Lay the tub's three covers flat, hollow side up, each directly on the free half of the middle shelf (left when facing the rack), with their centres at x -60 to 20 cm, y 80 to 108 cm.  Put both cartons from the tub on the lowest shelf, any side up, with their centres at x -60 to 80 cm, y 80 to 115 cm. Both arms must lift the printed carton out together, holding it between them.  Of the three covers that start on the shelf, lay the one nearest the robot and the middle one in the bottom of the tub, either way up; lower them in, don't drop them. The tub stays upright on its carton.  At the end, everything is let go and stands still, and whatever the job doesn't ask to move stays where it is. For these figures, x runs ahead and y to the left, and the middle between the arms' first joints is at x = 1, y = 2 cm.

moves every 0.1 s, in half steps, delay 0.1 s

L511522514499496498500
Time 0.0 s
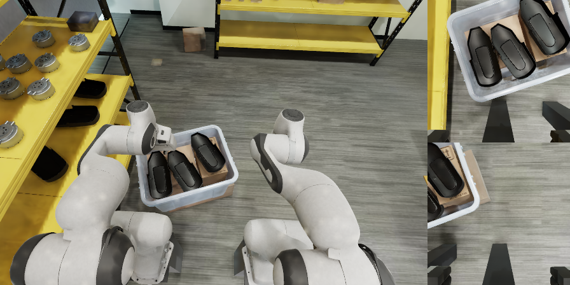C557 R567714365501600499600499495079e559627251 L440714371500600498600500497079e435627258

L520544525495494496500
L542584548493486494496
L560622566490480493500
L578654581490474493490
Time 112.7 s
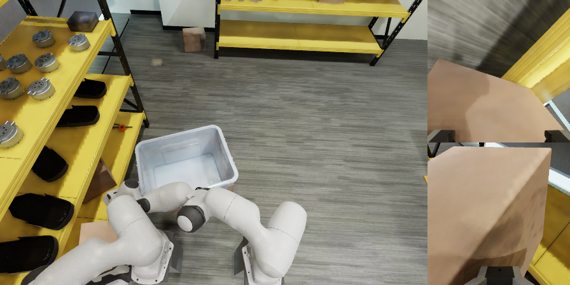C557 R366821329449578464432489572000e490727315 L367862267434557549426462445070e375717238

R510532465495498496500 L474496505503498505500
R509532469 L473496507503498505500e502500499
R509530469 L472496509503498505500e502500499
R509530469 L474496509503498505500
R509530469 L469490512502502507500
R509530469 L466486515500504506500
R509530469 L461478518498510508500
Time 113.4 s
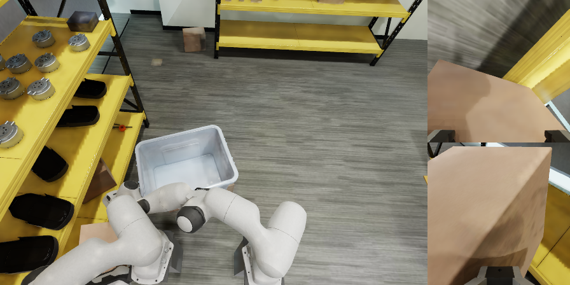C557 R366821328449578463431489572000e489727315 L367862266434557549426461445070e375717238

R509530469 L456472521496514507500
R509530469 L452464521492520506500
R509530469 L450458523490524505500
R509530469 L446450526487530509505
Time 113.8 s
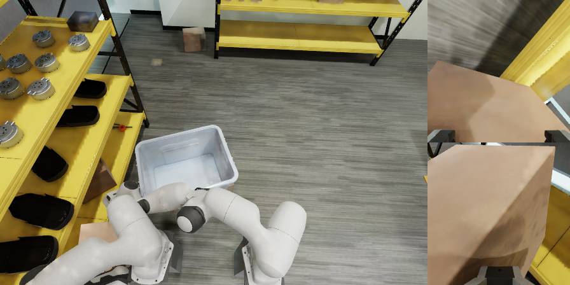C557 R366821328449578463432489572000e489727315 L365861266435557550424458450070e373715239

R509530469 L446444526485536510505
R509530469 L448438528481542515505
R509530469 L447434530478548517500
R509530469 L449432531476552518500
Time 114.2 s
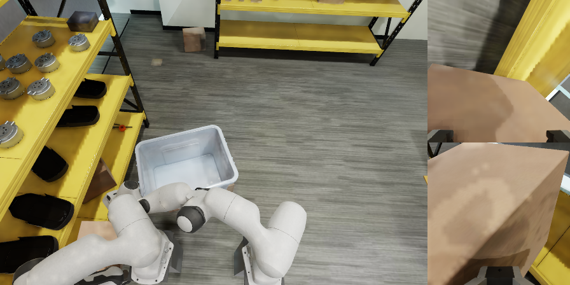C557 R366821328449578463432489572000e490727315 L358857266441559554420449468073e369709243

R510530467 L451430531474556517500
R508530465 L454434530472560517500
R508530465 L457436531471562514500
R508530465 L462444529470562516500
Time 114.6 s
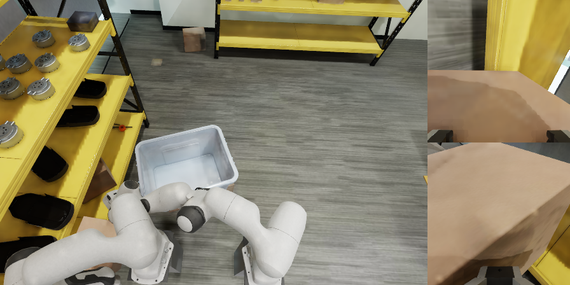C557 R367821329449578464432489572000e490727315 L351849267452564560421439503073e364700251

R508530465 L467452528472562517500
R506528466 L470462523478554519500
R506526466 L472470519484546518500
R504524466 L471478514490538520500
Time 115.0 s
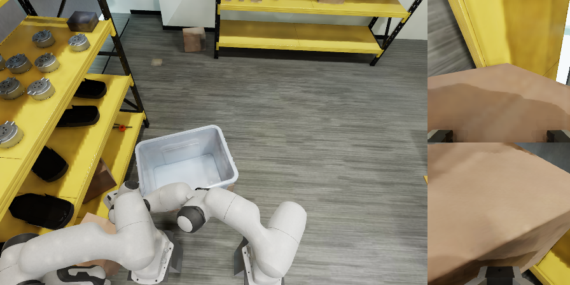C557 R367822329449578463432489572000e490727315 L346845268462568563430435528074e361695258

R499518466 L473484513492536519500
R495510467 L476488512495530517500
R492506471 L478490510495528517500
R491502474 L480492511497524516496
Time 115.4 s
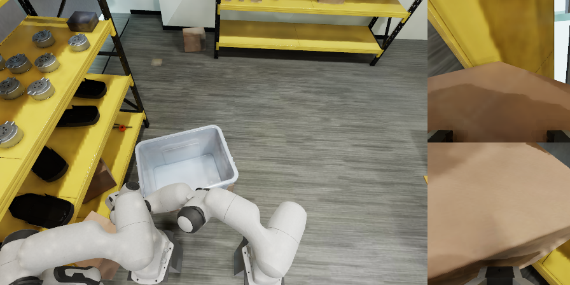C557 R369825328451579463431491572000e490728315 L341843268465568565439431539074e360693260

R488500476 L482492511498522514500
R488500476 L489494509499518512500
R489498480 L495496509500514508505
R489498482 L501498511500512506500
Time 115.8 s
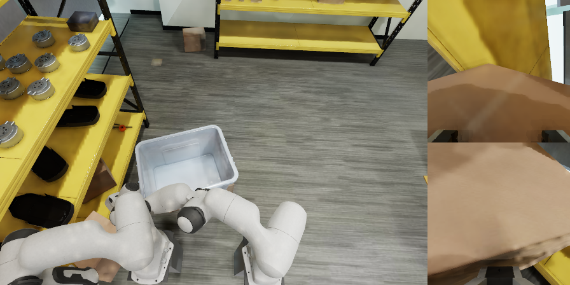C557 R369825326451579462430491571000e490728315 L338842269466566566445428543066e360693261

R490498485 L503498509501512504500
R490498485 L505498510499512504500
R490498485 L505498510499510504500
R490498485 L505500510499510504500
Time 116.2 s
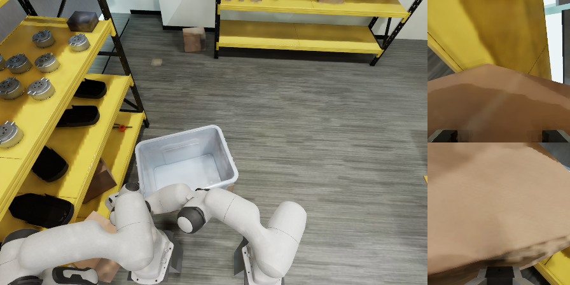C557 R369825326451579462430491571000e490728315 L338842269466566567446428544066e360693261

R490498485 L505500510499510504500
R490498485 L505500510499510504500
R490498485 L505500510499510504500
R490498485 L505500510499510504500
R490498485 L505500510499510504500
R490498485 L505500510499510504500
R489496486 L502498513502510509500
R489492486 L499498516506512516500
R489488486 L496498522508514521500
R489484488 L495500524512514524500
R487480488 L495504526513516527500
R487476488 L493508529516516530500
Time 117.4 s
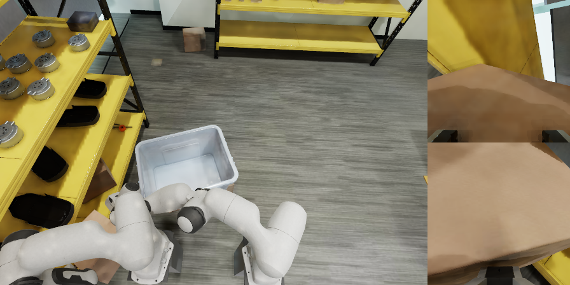C557 R369825327451579462431491571000e490728315 L335840270463561570453422542066e361693260

R487472488 L489512536521518535500
R487470486 L483516543526518539500
R487468486e488466499 L476518553533522545496
R486468485e488466497 L469520562537524551500
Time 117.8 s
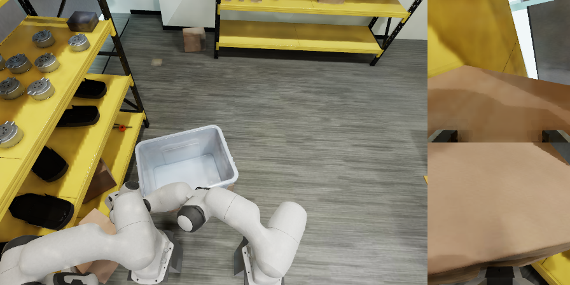C557 R369824328451578462431491572000e490726316 L331838274458547578468412536066e362697256

R486470483 L465520571541526552494
R484470483 L460522574541528552500
R483476480 L462524574537530544496
R483480480 L465524575530532538500
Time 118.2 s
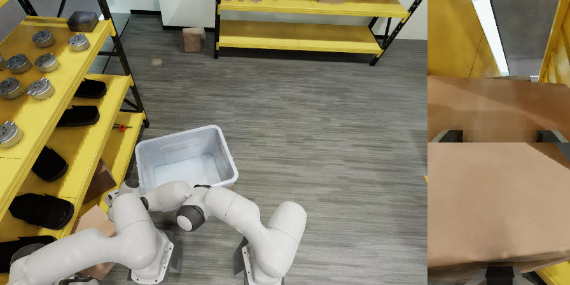C557 R369821329451578462431491572000e489724316 L324836282459520589491402518057e364709252

R482484482 L469524576523534528493
R482486484 L472522575517536520500
R479486486 L478522569513536512500
R477486487 L484522562508534509500
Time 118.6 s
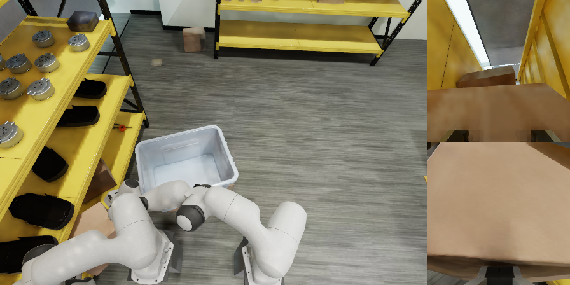C557 R369821329451579462431492571000e489723317 L317837291469504595506400506049e365720254

R477488487 L494524548503528505495
R476492489 L502526536499524502495
R478498489 L509526526498520499500
R478502491 L511528518498516499500
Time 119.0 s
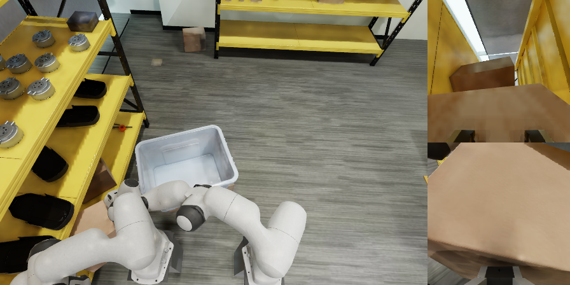C557 R369821329452579461430492571000e489724316 L313838297479503598507400504039e364724259

R476506491 L513530512496514499500
R477508493501504504500 L514532510494514500500
R476504495501506504500 L514530508494512500500
R476500495501506504500 L517528507494512500500
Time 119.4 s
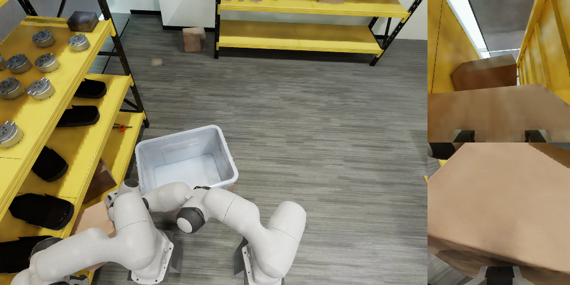C557 R369823328453579460429493570000e489726315 L312839298482504598506400505039e364726260

R478496496501506504500 L519526508496510501500
R478492496501506504500 L519524508496510501500
R478492496e496524470 L521524508496510501500
R478492496e496524470 L521524508496510501500
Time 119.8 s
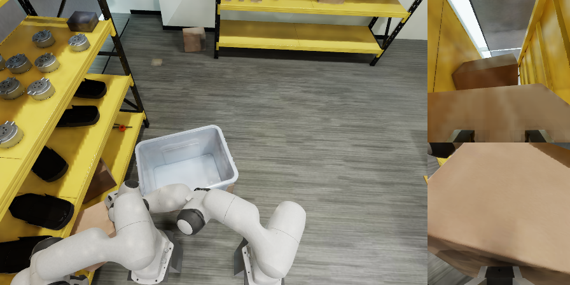C557 R369823328452578461430493571000e489728314 L311839298482505598506400506039e364726260

R479492494 L519524508496510501500
R479490492 L519522508496508501500
R481488492 L519522508496508501500
R481488494 L521522508498508501500
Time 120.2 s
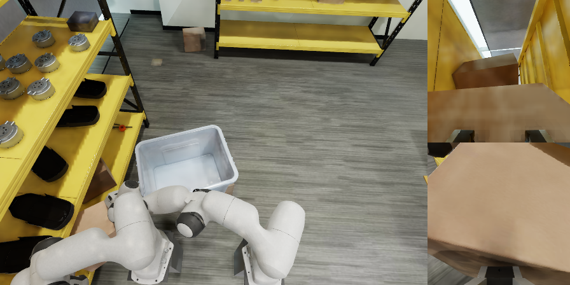C557 R368824329452579461431493572000e489728313 L311839298482505598506400506039e364726260

R481488494e499520481 L521522508498508501500
R481488494 L521522508498508501500
R481488492 L519522508498508501500
R481488492 L519522508498508501500
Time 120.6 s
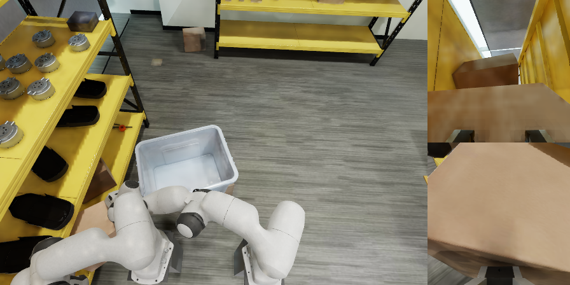C557 R368824329452579461431493572000e489728312 L311839298482505598506400506040e364726260

R481488492 L519522508498508501500
R481486492 L519522508498508501500
R481486492 L512520501498506501500
R481486492e499520481 L505518497498502501500
R481486492e499520481 L497516491498498501500
R481486494e501518482 L488514484498494501500
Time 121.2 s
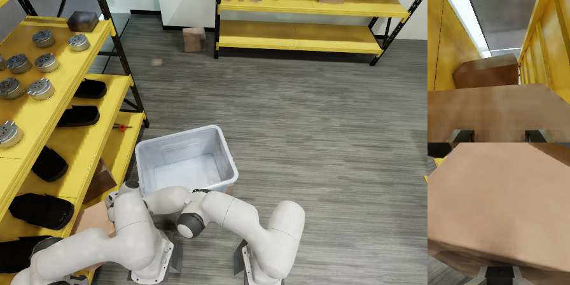C557 R368824328451578461431493572000e489728312 L311839298482505598506400506040e364726260

R481484494e501518484 L481512478498490501500
R482486497 L474508476499486502500
R489494503 L478508460499484502500
R496500505 L482508447501484502500
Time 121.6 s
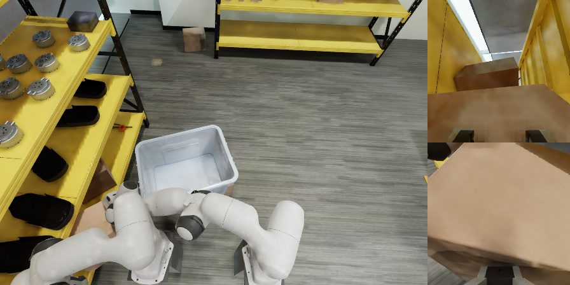C557 R366822327450578462431491571000e488728311 L310839296479505598505400506040e365726259

R502508507 L462508422503470505500
R507512510 L440506399507456506500
R511514512 L415506385509438505500
R509512511 L400508379512424501500
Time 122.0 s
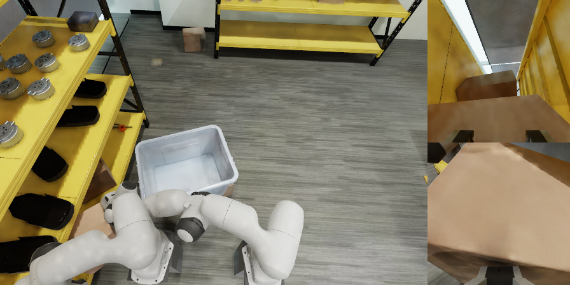C557 R365821326449577462431490571000e488730309 L305838287467503594505400505041e367727255

R507508510 L422510375509418490500
R504504507 L448512372506418479500
R503500505 L508508379502436465500
R501498502 L559500386499452454500
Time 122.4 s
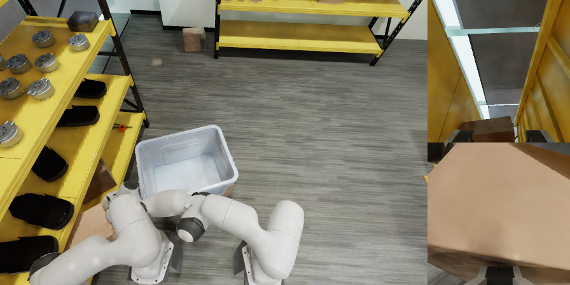C557 R366823327450577462431491572000e489731310 L295839271434501576500400501041e371727248

L596488399499468446500
L615480407499478441500
L629478421500486437500
L636482434500488435500
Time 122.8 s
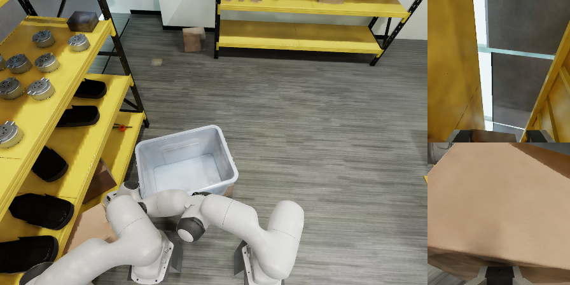C557 R366823328449577462432491572000e489731310 L308841258426517565475403497041e373717240

L638492462507488433500
L638504484512486431500
L625520522520480431510e485450514
L613532550527474431510
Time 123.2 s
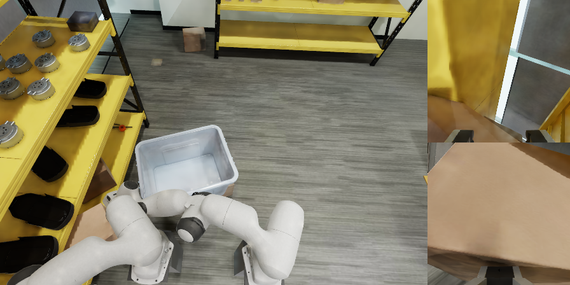C557 R366823328449577462432491572000e489731310 L329841254431536563446417488043e373705238

L599540567530468434512
L591544573529466436508
L595542566528466440512
L602542557526468441509
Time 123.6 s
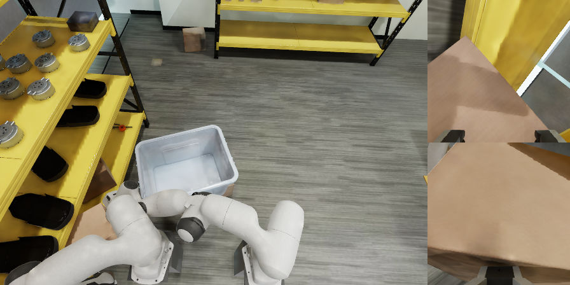C557 R366822328449577462432491572000e489731310 L345846267437546562425443466056e372703240

L607540548523470442513
L610540543521472442508
L591536544517476449512
L572532546514480454508
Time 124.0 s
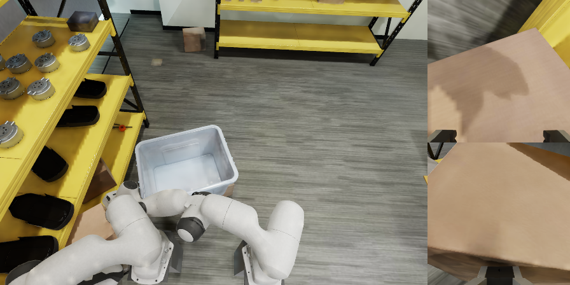C557 R366822328450577462431491572000e489730310 L362849278444554563418473450069e371705241

L534528541507486469508e482518526
L506524535502490478500e478516531
L491524516498494487500
L489522501495496490500
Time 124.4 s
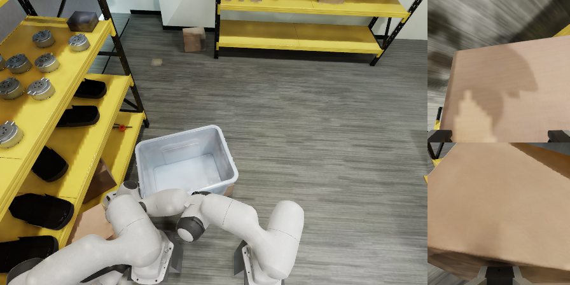C557 R366822328450578462431491572000e489730310 L369850287448557564418489443075e370706242

L493522488493496494500
L495522480493496496500
L497522476493496496500
L497522476493496496500
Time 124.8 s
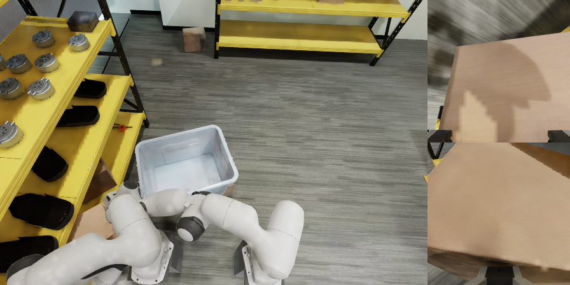C557 R366822328450578462431491572000e489730310 L368850289450558564418491444075e368706244

L494520477495496496500
L494518484
L497514491
L501510498
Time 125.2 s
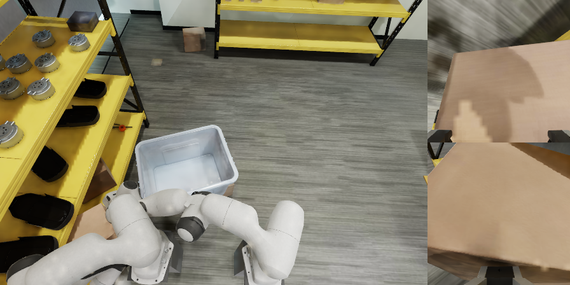C557 R366822328450578462431491572000e489730310 L368852286449560562419491442075e368707244

L502506501
L501504502
hold
hold
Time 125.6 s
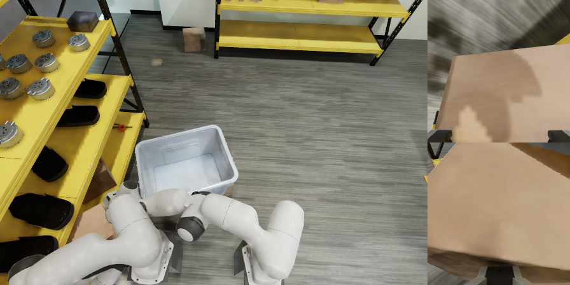C557 R366822328450578462431491572000e489730310 L368854286449560562419491442075e368708244

L498496499
L500496500
L500496500
L500496500
L500496500
L500496500
L500496500
L496494513500498500500
L493494525501496498500
L488492540503492497500
L487490552504490495500
R500500500 L488490555504492495500
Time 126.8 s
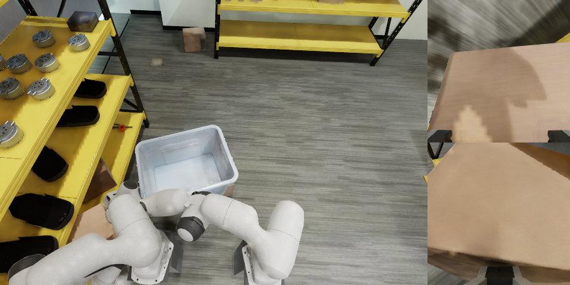C557 R366822328450578462431491572000e489730310 L366853288448560560421492439075e368708245

R502500501 L492492550502492494500
R501502502 L489494543503494497500
Re501504498 L486494540502494499500
R503502503498498501500 L477494541502492501500
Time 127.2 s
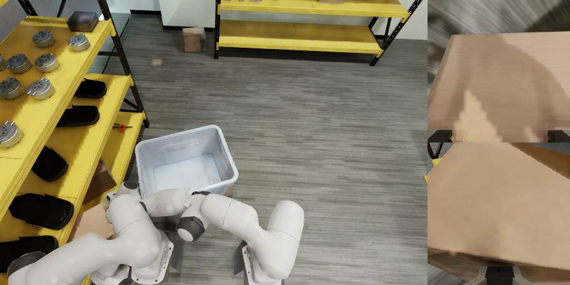C557 R366822328450578462431491572000e489730310 L364852295446560559424495435075e367708247

R503502503 L472494546504492501500
R503502503 L458492558506490502500e487504523
R505502504 L445492565505488504500e484506527
R510494509 L435492571507486504500
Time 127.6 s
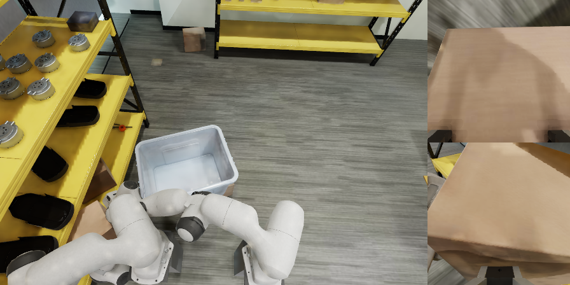C557 R366823328450578462431491572000e489729311 L358851301442559556429496430075e366708248

R515486513 L429490571507484506500
R531466528496498499500 L423494565508484507500
R546448541494496498500 L422498560508482507500
R580432561491494489500 L420504553508482507500e484520535
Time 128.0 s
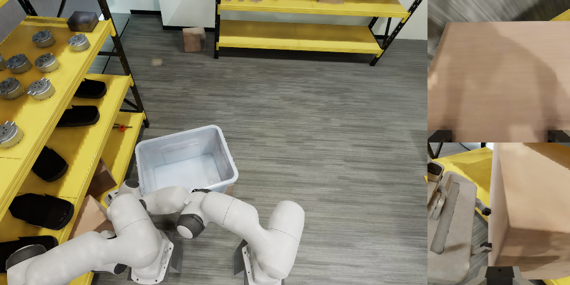C557 R368822330450578462432492573000e489725314 L349848310437556554434497425075e364708252

R611422576488494484500 L418508551508482507500e482522541
R642428584484494477500 L419508549508484507500
R663438583482492470500 L417506549507484506500
R674452580481494465500 L425506543507486506500
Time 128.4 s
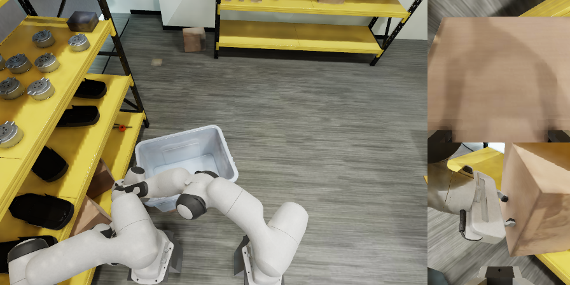C557 R381814343457580458431501573000e491708326 L338848317432553550440499420075e362709256

R676460575481494465500 L431506536505486506500
R671468569483498466500 L445508525505490504500e489516530
R669474564484500464500 L455508520503490503500e491514531
R665476561486504463500 L469508514503494503500
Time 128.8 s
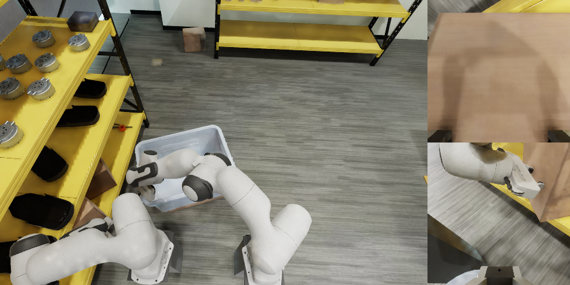C557 R406809358472581449432520570000e499693337 L329848321428551547445499416075e360710260

R665478561487506461500 L480508511
R666478559488508461500 L488506507
R667476557490510462500 L491506502
R668474554492512462500 L491506502
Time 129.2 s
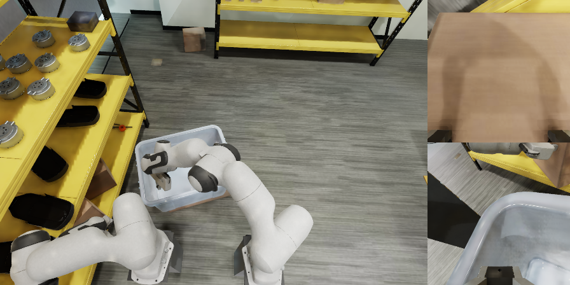C557 R430808369485581444439537570000e505685342 L327848323428551547446500416075e359710263

R669472550494516463500 L491506502e495506515
R671468544498520464500 L493506502e495504517
R672464538500522465500 L496506501
R673460528504526466500 L498504501
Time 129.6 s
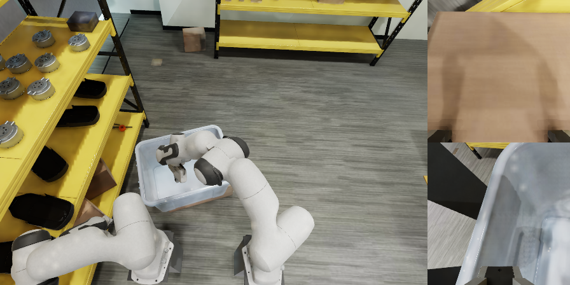C557 R456806379494582442453549574000e511677345 L327848323426549546447500415075e359711263

R673454522508528467500
R673450515512532468500e562402489
R672448511517536470500e563400483
R672446505521542471500
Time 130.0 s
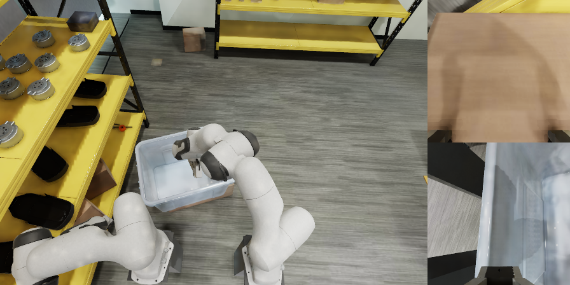C557 R482802385500584445474553581000e518667345 L326849323426549546447500415075e359711265

R673444501522544473500
R673442494526548474500
R671440492528550475500 Le497494512
R668442489530554477500 Le496494513
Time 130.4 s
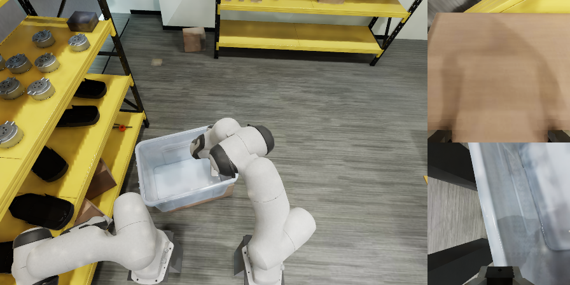C557 R508796387500589455501545589000e526655342 L326849323426549546447500415075e359711265

R667442486531558478500
R665446486530562482500
R663448485532566484500e574432459 L500496500
R662454487533570487500e579442467 L500494500
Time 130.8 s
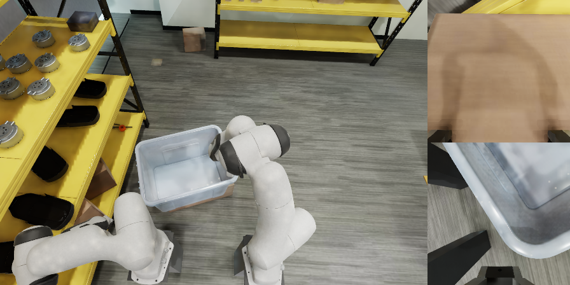C557 R538789388502596472536526590000e536644336 L326849323426549546447500415075e358711266

R662458489533574489500 L500494500
R659464492532576491500 L500494500
R653470497531576493500 L500494500
R633478502526568495500 L500494500
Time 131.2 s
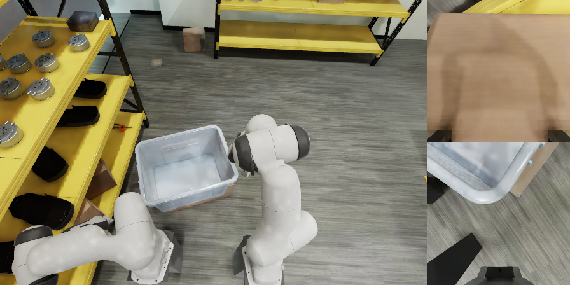C557 R562785387501599486564510576000e545639334 L326849323426549546447500415075e358711266

R615484505524562497500 L500494500
R588490507519552499500 L500494500
R566492509515542500500 L500494500
R533496508510526501500 L501496498
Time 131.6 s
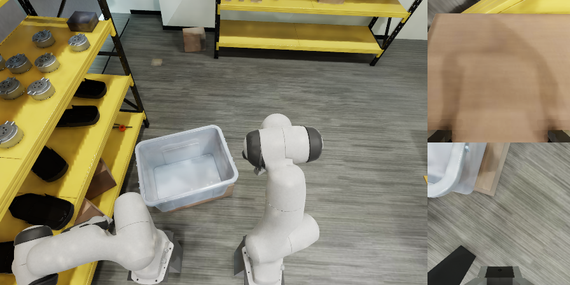C557 R581784387501600496584501554000e552638335 L326849323426549546447499415075e358711267

R508498509508516502500 L502496499
R493498510506508502500 L504498499
R488498511504504501500 L504498499
R491498510 L504498499
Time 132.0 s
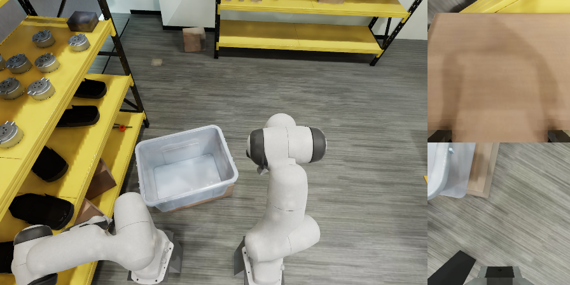C557 R584784387500600498588500548000e554638335 L326849323426549546447499415075e358711267

R493496508 L504500499
R495496509 L504502499
R496496507 L504502499
R498498506 L502502499
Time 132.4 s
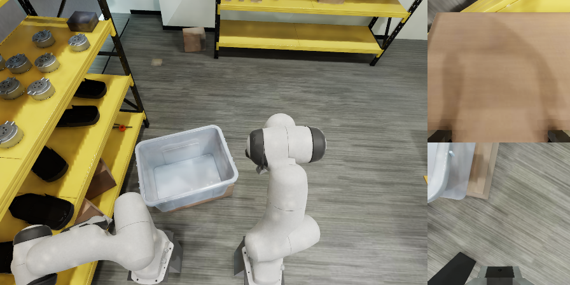C557 R583783388501600499588500547000e554638335 L326848323426549546447500415075e358710267

hold
hold
hold
hold
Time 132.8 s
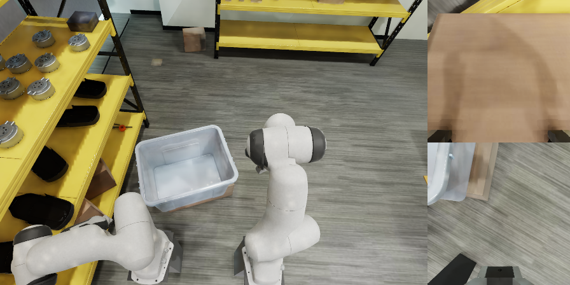C557 R583783389500600500589500546000e554638335 L326848323426549546447500415075e358710267

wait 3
L523496486
L543492473
L579470452498508499500
L602444436497514503500
